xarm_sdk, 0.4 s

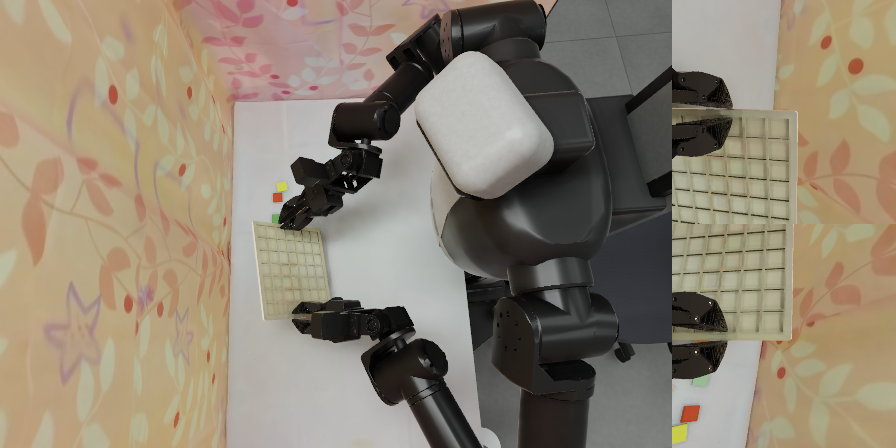R 394 -60 143, 71 24 -66, 21 -97 -13, 9. L 379 154 141, 73 -16 -66, -10 -99 13, 9. Camera 296 221 1175, -2 -25 -97, -100 10 0
right.set_servo_cartesian([393.7, -60.3, 142.8, -168.9, -48.0, 3.9])
right.set_gripper_position(85)
left.set_servo_cartesian([379.2, 154.0, 141.2, 168.5, -47.7, 3.0])
left.set_gripper_position(86)

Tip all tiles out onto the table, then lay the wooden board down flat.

right.set_servo_cartesian([386.6, -29.4, 137.1, -167.0, -43.3, 3.6])
right.set_gripper_position(32)
left.set_servo_cartesian([373.6, 166.2, 138.8, 167.8, -43.1, 3.4])
left.set_gripper_position(38)
